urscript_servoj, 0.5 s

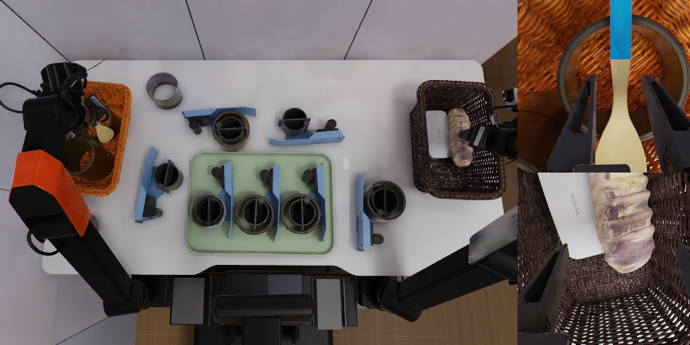R joints -27 114 -110 63 6 -12, 371 -496 139, 37 -10 -92, -24 -97 1, 75. L joints 9 123 -109 52 15 -34, 440 442 77, 28 30 -91, 71 -71 -2, 33. Camera 145 4 847, 20 1 -98, 1 -100 -1
servoj([-0.4666, 1.9852, -1.9234, 1.0960, 0.1102, -0.2053]) # right
rq_move(52) # right
servoj([0.1491, 2.1450, -1.8956, 0.9111, 0.2637, -0.5890]) # left
rq_move(165) # left

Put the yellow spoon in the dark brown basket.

servoj([-0.4683, 1.9877, -1.9256, 1.0994, 0.1102, -0.2091]) # right
rq_move(50) # right
servoj([0.1513, 2.1271, -1.8270, 0.8482, 0.2575, -0.5855]) # left
rq_move(168) # left
